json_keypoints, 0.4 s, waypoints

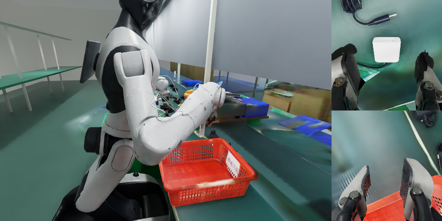R 344 -139 183, 24 63 -74, 89 -45 -9, 38. L 274 350 56, 18 -9 -98, -46 -89 0, 67. Camera -16 -842 520, 21 92 -33, 98 -22 0
{"right": {"points": [314.7, -214.4, 272.2, 317.9, -125.8, 186.2, 369.7, -152.3, 180.7]}, "left": {"points": [252.6, 361.2, 173.3, 254.0, 311.6, 55.6, 293.9, 389.2, 55.7]}}

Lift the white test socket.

{"right": {"points": [303.8, -154.5, 264.2, 296.5, -63.9, 180.6, 349.3, -86.8, 171.5]}, "left": {"points": [257.8, 360.0, 133.1, 257.1, 314.3, 14.8, 295.3, 387.1, 15.0]}}
